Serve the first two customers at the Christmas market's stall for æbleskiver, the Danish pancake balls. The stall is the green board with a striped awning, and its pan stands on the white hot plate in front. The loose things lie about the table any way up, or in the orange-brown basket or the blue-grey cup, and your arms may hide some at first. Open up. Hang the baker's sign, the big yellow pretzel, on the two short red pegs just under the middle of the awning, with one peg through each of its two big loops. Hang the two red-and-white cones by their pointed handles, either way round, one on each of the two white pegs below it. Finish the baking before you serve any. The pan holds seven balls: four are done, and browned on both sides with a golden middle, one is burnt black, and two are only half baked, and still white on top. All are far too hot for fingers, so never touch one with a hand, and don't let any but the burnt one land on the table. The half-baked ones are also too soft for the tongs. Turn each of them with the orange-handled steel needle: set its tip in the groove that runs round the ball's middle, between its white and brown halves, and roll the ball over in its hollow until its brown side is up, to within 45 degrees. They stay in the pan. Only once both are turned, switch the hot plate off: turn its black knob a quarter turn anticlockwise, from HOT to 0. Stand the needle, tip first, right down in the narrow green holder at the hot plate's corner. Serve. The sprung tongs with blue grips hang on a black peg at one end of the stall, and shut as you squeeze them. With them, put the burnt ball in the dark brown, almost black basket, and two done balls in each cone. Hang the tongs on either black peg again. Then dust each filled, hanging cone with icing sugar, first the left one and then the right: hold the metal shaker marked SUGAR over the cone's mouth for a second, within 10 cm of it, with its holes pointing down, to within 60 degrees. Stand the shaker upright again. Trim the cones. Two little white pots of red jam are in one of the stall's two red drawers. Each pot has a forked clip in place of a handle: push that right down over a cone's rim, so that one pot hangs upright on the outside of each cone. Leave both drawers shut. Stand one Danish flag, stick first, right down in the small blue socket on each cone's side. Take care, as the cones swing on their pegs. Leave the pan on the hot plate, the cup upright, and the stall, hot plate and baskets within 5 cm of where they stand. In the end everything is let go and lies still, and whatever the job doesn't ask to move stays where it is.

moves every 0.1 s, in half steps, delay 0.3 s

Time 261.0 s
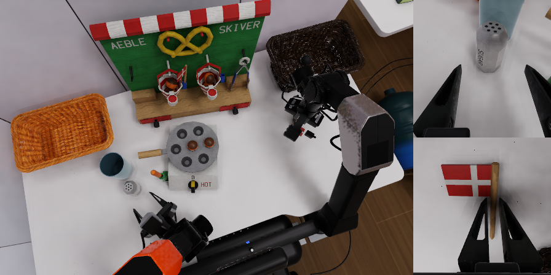C574 R578712327501600498416502555008 L451698256428525565567496574063

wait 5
R500482500
R500462500
R484436503506508506496
R469420504512518515496
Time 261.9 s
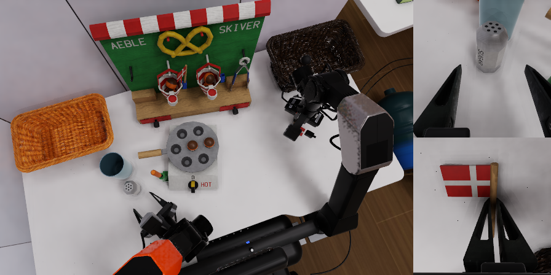C574 R578712327501600497416503555005 L451698256428525565567496574063

R441430500516532531496
R424448498521542542496
R424456493517544547496
R428454489515544548496
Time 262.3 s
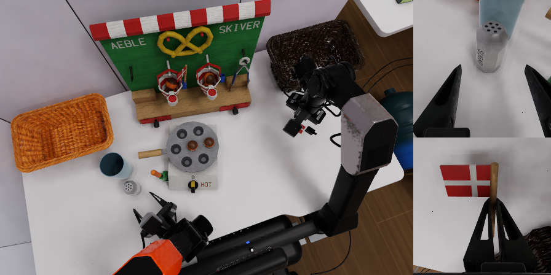C574 R573702327494600500423496563005 L451698256428525565567496574063

R435450491512544549496
R438446490509542550496
R444442495507540551496
R444440497505538555496
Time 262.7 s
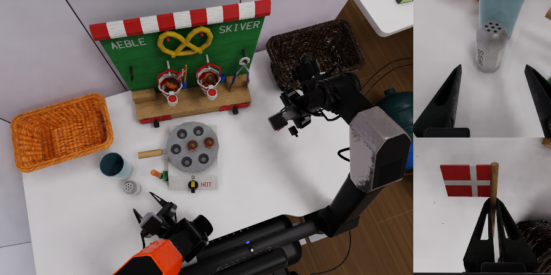C574 R558695326465593515454469584005 L451698256428525565567496574063

R446438502501538556496
R448436502498534557496
R446432508498530559496
R445428512495528560496
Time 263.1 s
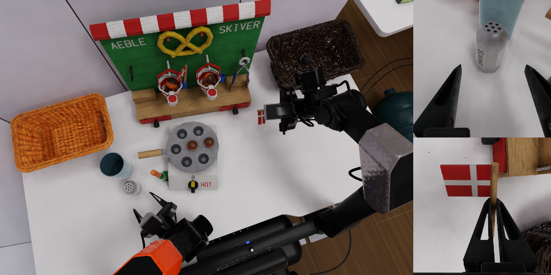C574 R545686327441574531497460591005 L451698256428525565567496574063

R440424514493522561496
R436422517490516562496
R430422517488510564496
R425422518488504564496
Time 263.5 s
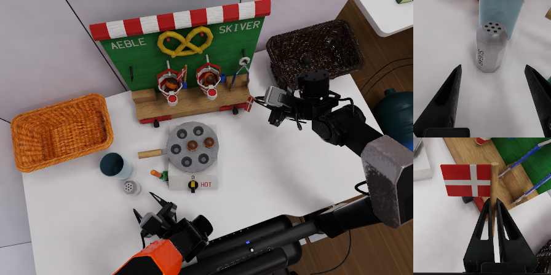C574 R535676329425551543531470590005 L451698256428525565567496574063

R436446511489498549496
R450464508490496535496
R473486503494498517496
R489496500
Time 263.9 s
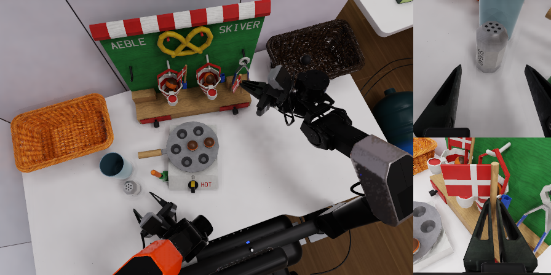C574 R522658333413516548548498588005 L451698256428525565567496574063

hold
R501494498
R501494498
R501494498
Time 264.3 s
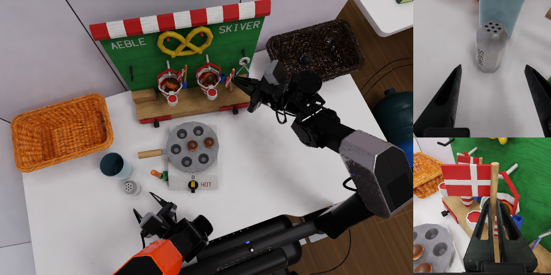C574 R515654334411505546546509588005 L451698256428525565567496574063

R501496498
R501494498
R501494498
R501494498
R501496498
R501496496
R501496496
R501494498
R501494498
R501494498
R501494498
R501494498
R501494498
R501494498
R501494498
R501496498
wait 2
R491502524500506500496
R480506550502514501496
R474512559500516500496
R475522557498516499496
R480518548498512499496
R484516537498508499496
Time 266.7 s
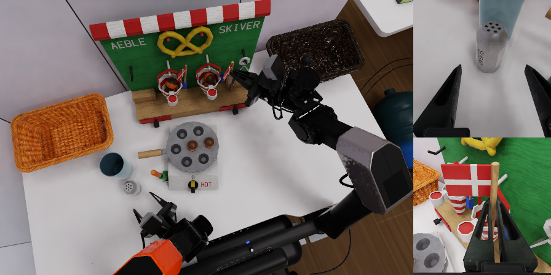C574 R514652340414503551551507586005 L451698256428525565567496574063

R489514524501506498496
R493514514
R495516507
R499520502
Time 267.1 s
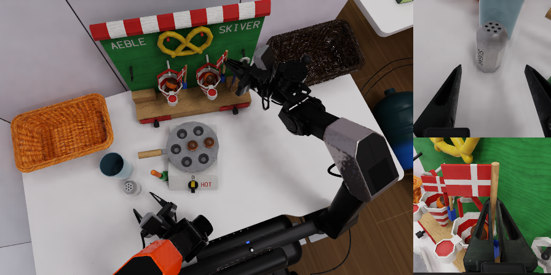C574 R511654348419502558558508581005 L451698256428525565567496574063

R500522500
R500524500
R500522500498502499496
R500524500
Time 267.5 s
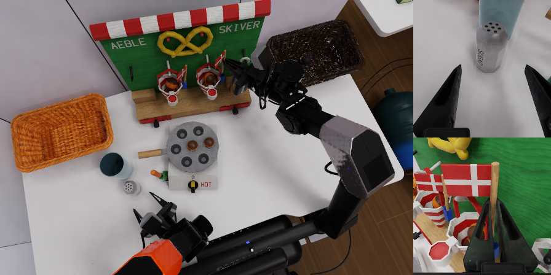C574 R510656349419502559559508581005 L451698256428525565567496574063

R499524497496500499496
R498524499
R498516499
R498518499496500499496
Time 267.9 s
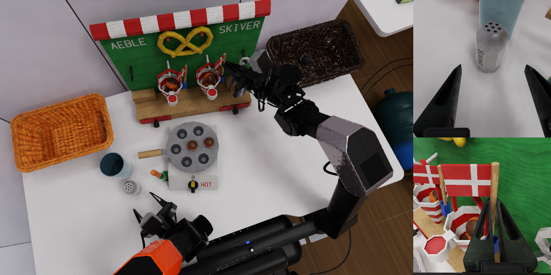C574 R510660349419503559559508580005 L451698256428525565567496574063

R499520497
R499518497
R499518497
R498518499496500499496
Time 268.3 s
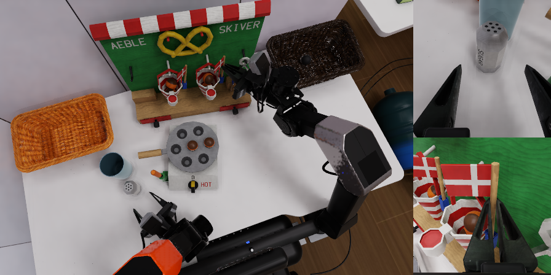C574 R510662349419504559559509580005 L451698256428525565567496574063

R498514499
R500508500
R498506499
R500506500
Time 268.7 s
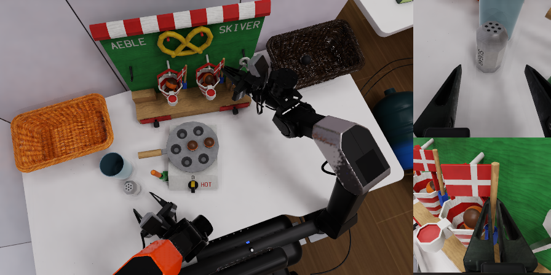C574 R510665349419505559559509580005 L451698256428525565567496574063

R500506500
R501504498
R500504500
R500504500
hold
R501504498
R500504500
hold
R500502500498500499514
R500504500498500499509
R499502497500498500505
R498500499
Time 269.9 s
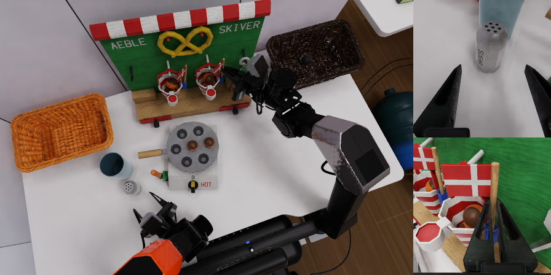C574 R510665349419505559559510580005 L451698256428525565567496574063

R500502500
hold
R514502492
R526500482
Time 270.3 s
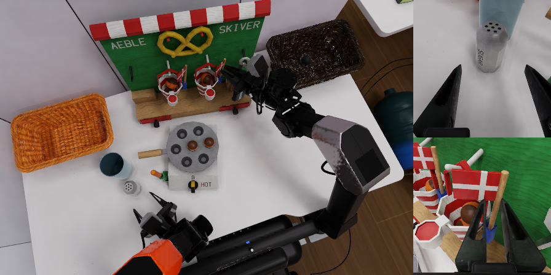C574 R510665349419505559559510580014 L451698256428525565567496574063

R550498463499502497500
R572484449
R596472430499514491500
R609464418498526482500
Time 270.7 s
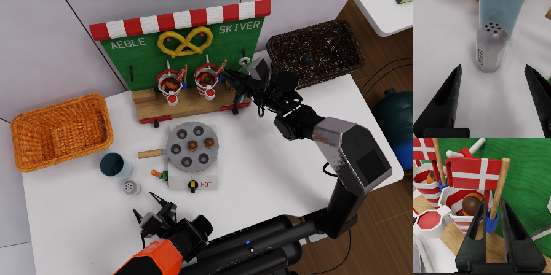C574 R512668346419507558559511580014 L451698256428525565567496574063

R615450408498528482500
R617440406499528485500
R618442409498528487500
R618444409498528489500
